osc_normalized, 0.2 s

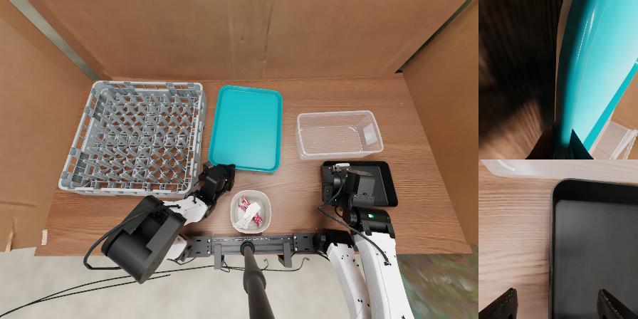R 195 -295 105, 50 -16 -85, -2 -98 17, 53. L 297 67 39, 70 -40 -59, 61 -10 79, 7. Camera 70 36 790, 33 0 -95, -2 -100 -1

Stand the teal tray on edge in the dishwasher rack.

[0.000, 0.000, 0.000, 0.000, 0.000, 0.000, -0.11, -0.025, 0.005, 0.200, 0.002, 0.007, 0.006, 1.00]
